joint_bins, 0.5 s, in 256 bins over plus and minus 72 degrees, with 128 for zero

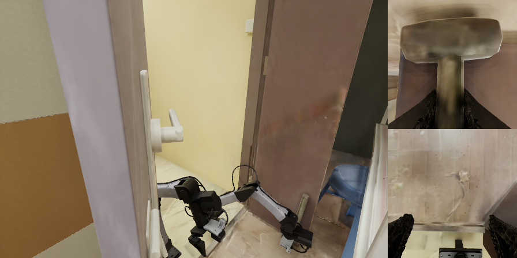R joints 15 77 99 -85 7 12, 268 -156 424, 45 1 -89, 1 -100 0, 94. L joints 5 137 111 -58 -54 102, 464 390 190, 0 81 -58, -100 4 6, 28. Camera 581 -607 1107, -63 70 -34, 74 67 0

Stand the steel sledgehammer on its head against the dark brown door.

128 128 128 128 128 128 255 136 143 150 118 131 126 0
